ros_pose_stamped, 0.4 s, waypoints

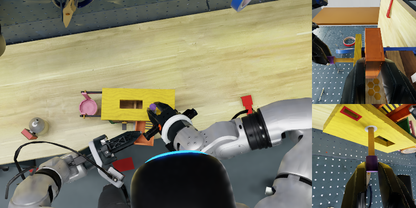R 237 22 173, 58 39 -71, -55 84 2, 13. L 195 64 91, 33 -94 0, 0 0 -100, 18. Camera 103 32 1029, 17 -2 -99, -11 -99 0
right_pose: {position: {x: 0.2373, y: 0.0218, z: 0.1729}, orientation: {x: -0.263, y: 0.887, z: 0.115, w: 0.360}}
right_gripper: {position: 0.0135}
left_pose: {position: {x: 0.1952, y: 0.0638, z: 0.0909}, orientation: {x: -0.119, y: 0.696, z: -0.698, w: 0.120}}
left_gripper: {position: 0.0177}

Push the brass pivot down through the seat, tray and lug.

right_pose: {position: {x: 0.2372, y: 0.0221, z: 0.1580}, orientation: {x: -0.266, y: 0.886, z: 0.115, w: 0.361}}
right_gripper: {position: 0.0000}
left_pose: {position: {x: 0.1950, y: 0.0639, z: 0.0909}, orientation: {x: -0.119, y: 0.696, z: -0.698, w: 0.121}}
left_gripper: {position: 0.0000}
